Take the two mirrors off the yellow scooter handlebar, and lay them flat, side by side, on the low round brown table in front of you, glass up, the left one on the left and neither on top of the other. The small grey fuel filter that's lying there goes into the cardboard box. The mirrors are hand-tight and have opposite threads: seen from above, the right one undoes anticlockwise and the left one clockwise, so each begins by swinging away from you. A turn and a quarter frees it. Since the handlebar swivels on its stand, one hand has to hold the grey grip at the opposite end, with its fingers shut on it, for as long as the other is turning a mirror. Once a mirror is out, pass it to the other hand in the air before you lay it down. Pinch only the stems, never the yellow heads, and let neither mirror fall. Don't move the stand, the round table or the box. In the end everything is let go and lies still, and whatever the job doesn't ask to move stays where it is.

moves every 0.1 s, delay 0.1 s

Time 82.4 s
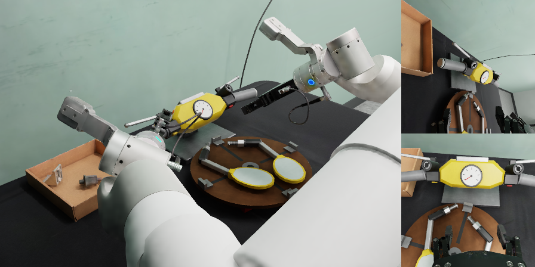C530 R530609476440563550564500577069e636609447 L478603431499538593542416534068e506561296

hold
hold
hold
hold
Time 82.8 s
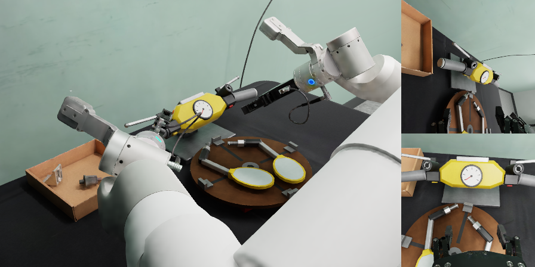C530 R530609476440563550564500577069e636609447 L478603431499538593542416534068e506561296

hold
hold
hold
hold
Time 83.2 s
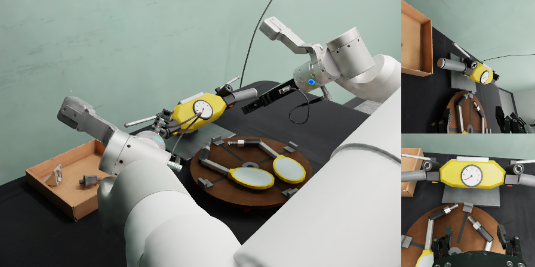C530 R530608476440563550564500577069e636609447 L478603431499538593542416534068e506561296

hold
hold
hold
hold
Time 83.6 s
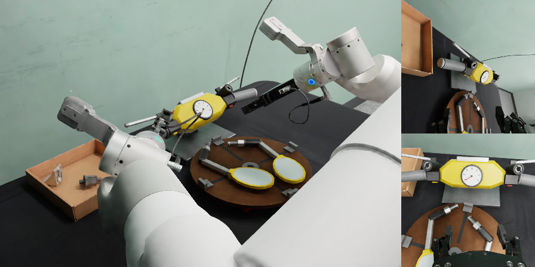C530 R530608476440563550564500577069e636609447 L478603431499538593542416534068e506561296

done
